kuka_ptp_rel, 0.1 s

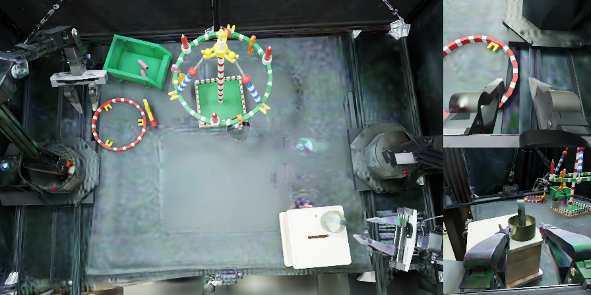R joints 107 23 48 -59 108 165, -198 -351 161, 28 96 9, 96 -28 0, 36. L joints 79 17 30 -9 86 -10, 183 403 52, -70 -3 -71, -4 100 0, 32. Camera -165 19 1052, 21 -1 -98, -4 -100 0

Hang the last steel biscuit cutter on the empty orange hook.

R: PTP_REL {A1 -1.18, A2 -0.58, A3 0.92, A4 -1.24, A5 -0.55, A6 0.16}
R: GRIP(37.5)
L: GRIP(33.5)
